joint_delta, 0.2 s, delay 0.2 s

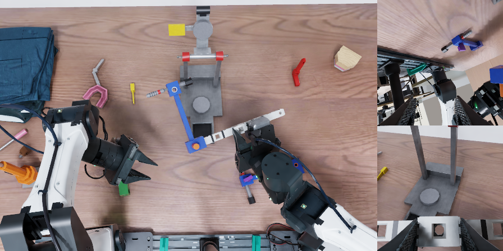R joints 44 54 18 14 20 11, 266 -74 162, 87 36 -35, 36 -93 -5, 34. L joints 5 83 55 -84 47 -35, 173 147 155, -17 -75 -64, 82 -47 33, 33. Camera 22 55 891, 33 0 -94, -1 -100 0

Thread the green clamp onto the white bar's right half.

R293423531393404430466 L432416472564234624510
